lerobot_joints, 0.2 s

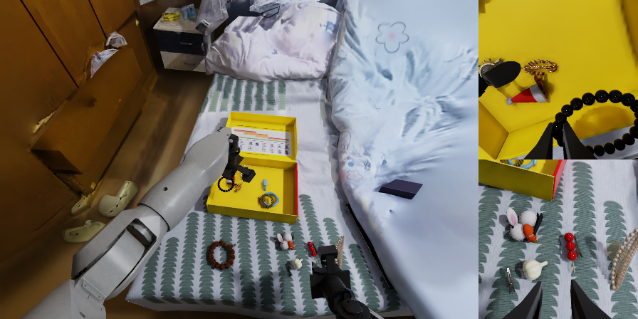R joints 31 -33 26 122 -35 -29 -38, 329 -168 131, 71 2 -71, 9 -99 6, 25. L joints 40 18 -51 -61 -51 -6 80, 657 96 116, 2 0 -100, -80 59 -2, 9. Torso joints -452. Base. Camera 161 61 876, 60 -1 -80, -2 -100 -1
{"right_j1.pos": 30.9, "right_j2.pos": -33.3, "right_j3.pos": 26.0, "right_j4.pos": 122.1, "right_j5.pos": -34.8, "right_j6.pos": -28.6, "right_j7.pos": -38.0, "right_grip.pos": 27, "left_j1.pos": 39.8, "left_j2.pos": 18.0, "left_j3.pos": -50.7, "left_j4.pos": -61.4, "left_j5.pos": -51.1, "left_j6.pos": -6.0, "left_j7.pos": 79.6, "left_grip.pos": 10, "t1.pos": -452.2, "forward.pos": 0.0, "left.pos": 0.0, "turn_left.pos": 0.0}

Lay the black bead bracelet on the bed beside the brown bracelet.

{"right_j1.pos": 30.9, "right_j2.pos": -33.3, "right_j3.pos": 26.0, "right_j4.pos": 122.1, "right_j5.pos": -34.8, "right_j6.pos": -28.6, "right_j7.pos": -38.0, "right_grip.pos": 28, "left_j1.pos": 39.8, "left_j2.pos": 18.2, "left_j3.pos": -50.6, "left_j4.pos": -61.6, "left_j5.pos": -51.0, "left_j6.pos": -5.9, "left_j7.pos": 79.8, "left_grip.pos": 0, "t1.pos": -452.2, "forward.pos": 0.0, "left.pos": 0.0, "turn_left.pos": 0.0}
